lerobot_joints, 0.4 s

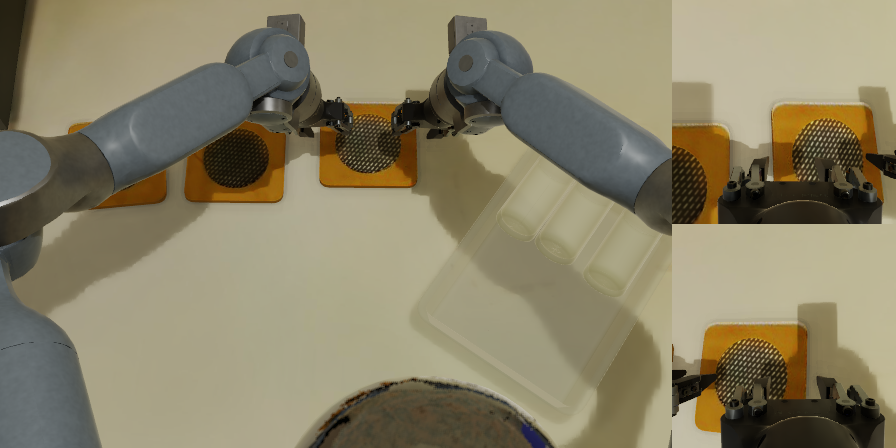R joints 18 71 -71 57 136 -39 35, 655 -37 38, 24 24 -94, 10 -97 -22, 51. L joints -20 -64 73 -64 -142 34 -38, 648 85 40, 27 -22 -94, -1 -97 22, 52. Camera 21 34 1128, 40 3 -91, 6 -100 0
{"right_j1.pos": 18.3, "right_j2.pos": 71.1, "right_j3.pos": -71.3, "right_j4.pos": 57.5, "right_j5.pos": 136.2, "right_j6.pos": -39.3, "right_j7.pos": 34.5, "right_grip.pos": 49, "left_j1.pos": -20.1, "left_j2.pos": -63.6, "left_j3.pos": 73.3, "left_j4.pos": -64.4, "left_j5.pos": -141.8, "left_j6.pos": 34.3, "left_j7.pos": -37.7, "left_grip.pos": 50}

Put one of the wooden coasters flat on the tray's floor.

{"right_j1.pos": 19.4, "right_j2.pos": 72.4, "right_j3.pos": -77.0, "right_j4.pos": 56.2, "right_j5.pos": 138.1, "right_j6.pos": -37.0, "right_j7.pos": 30.9, "right_grip.pos": 49, "left_j1.pos": -20.8, "left_j2.pos": -64.7, "left_j3.pos": 77.6, "left_j4.pos": -63.1, "left_j5.pos": -142.5, "left_j6.pos": 32.7, "left_j7.pos": -34.6, "left_grip.pos": 49}
